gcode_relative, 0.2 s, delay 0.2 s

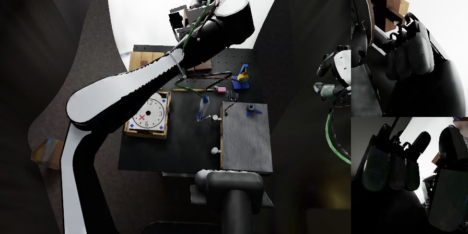R 462 -283 229, 38 53 -76, -92 17 -35, 15, tips 40 92 67, 43 54 74, 23 76 1, 39 72 -12, 53 71 -25. L 579 26 275, 4 -19 -98, 100 -1 4, 4, tips 34 -87 72, 35 -61 78, 15 -76 10, 30 -76 -4, 44 -76 -15. Camera 114 81 784, 36 2 -93, 6 -100 0

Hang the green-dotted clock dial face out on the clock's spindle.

T1 G91 G1 X0.0 Y0.0 Z0.0 A0.0 B0.0 C0.0 S20.7
T2 G91 G1 X0.6 Y-0.2 Z-0.1 A-0.2 B-0.1 C0.0 S0.0
